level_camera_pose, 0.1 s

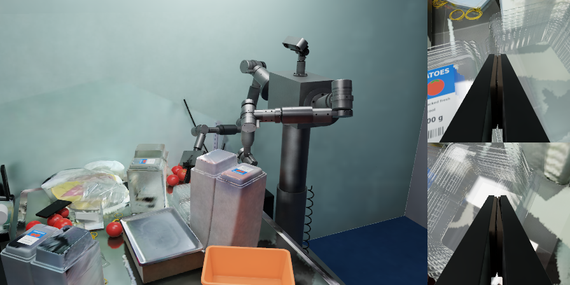R -138 869 1809, -29 72 -63, -73 26 63, 0. L -89 874 1703, -77 62 -15, -14 7 99, 0. Camera 969, 0 34 94, 100 0 0
R466717702471572437427526563000 L478718676423562485486507599000

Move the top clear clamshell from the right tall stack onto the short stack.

R466717703471572437427526563000 L478719675423563485486507599000
